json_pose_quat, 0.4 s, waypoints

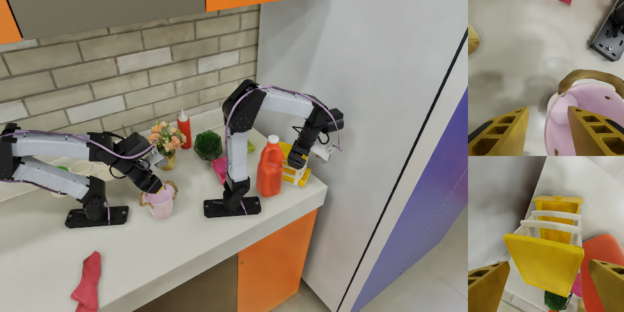R 125 -490 133, 37 2 -93, -80 52 -31, 94. L 58 30 87, 19 -49 -85, -82 -55 13, 46. Camera -742 -157 848, 77 -8 -63, -10 -99 1
{"right": {"position": [0.125, -0.490, 0.133], "rotation": [0.168, -0.483, 0.855, -0.084], "gripper": 0.094}, "left": {"position": [0.058, 0.030, 0.087], "rotation": [0.182, 0.857, -0.438, 0.204], "gripper": 0.046}}

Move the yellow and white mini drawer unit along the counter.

{"right": {"position": [0.141, -0.494, 0.127], "rotation": [0.158, -0.484, 0.858, -0.068]}, "left": {"position": [0.059, 0.033, 0.081], "rotation": [0.177, 0.859, -0.435, 0.204]}}
